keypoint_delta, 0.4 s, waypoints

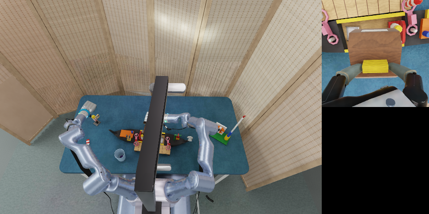R -52 1143 596, -1 100 0, -97 -1 23, 39, tips 3 69 132, 5 130 140, -7 87 84, -25 86 81, -44 91 80. L -508 1174 711, -20 98 5, 24 0 97, 36, tips -1 65 137, 1 123 144, 11 83 87, 29 83 82, 48 89 80. Camera 1333, 1 83 55, 100 -2 0

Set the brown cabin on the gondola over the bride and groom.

R478501488462501509538501488t500500500i500500500 L500500500502500506499500495t500501500i500499500
